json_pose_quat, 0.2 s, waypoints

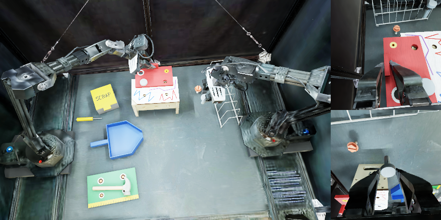R 147 -211 152, 0 18 -98, -100 -1 0, 31. L 321 -3 165, -1 -78 -62, -100 2 0, 10. Camera -287 -20 983, 42 -2 -91, -9 -100 -2
{"right": {"position": [0.147, -0.211, 0.152], "rotation": [0.063, -0.706, 0.702, 0.065], "gripper": 0.031}, "left": {"position": [0.321, -0.003, 0.165], "rotation": [0.310, 0.630, -0.643, 0.306], "gripper": 0.010}}

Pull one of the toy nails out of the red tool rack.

{"right": {"position": [0.156, -0.208, 0.112], "rotation": [0.056, -0.702, 0.707, 0.065], "gripper": 0.000}, "left": {"gripper": 0.000}}
